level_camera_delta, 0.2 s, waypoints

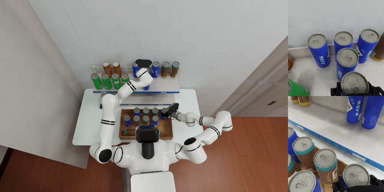R 184 1185 549, -38 76 53, 81 0 58, 62. L 14 879 673, 5 82 57, 100 0 -9, 56. Camera 1319, 0 86 51, 100 0 0

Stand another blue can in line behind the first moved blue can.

R495505502500500500501 L500504500500500500459
